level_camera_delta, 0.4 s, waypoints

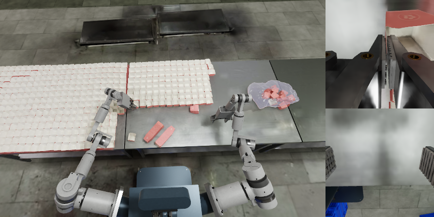R 399 1129 435, 1 100 -4, 100 -1 3, 81. L -234 1177 580, 34 93 13, -1 -13 99, 2. Camera 1256, -1 90 43, 100 1 0

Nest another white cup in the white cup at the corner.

R500500500500500500500 L503487358500511499502
